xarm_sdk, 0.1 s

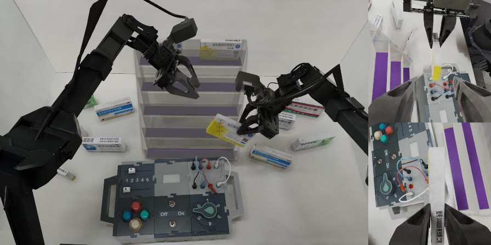R 352 -128 243, -18 57 -80, 95 -10 -28, 12. L 408 -3 333, -31 -74 -60, -93 11 34, 42. Camera 14 7 862, 49 2 -87, 3 -100 0
right.set_servo_cartesian([352.0, -128.4, 242.6, -160.8, -31.5, 73.5])
right.set_gripper_position(149)
left.set_servo_cartesian([408.1, -3.2, 333.1, 150.3, -46.4, -74.2])
left.set_gripper_position(537)

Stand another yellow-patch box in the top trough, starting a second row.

right.set_servo_cartesian([365.0, -110.0, 262.9, -159.9, -33.8, 72.5])
right.set_gripper_position(89)
left.set_servo_cartesian([408.1, -3.2, 333.1, 150.4, -46.4, -74.3])
left.set_gripper_position(554)
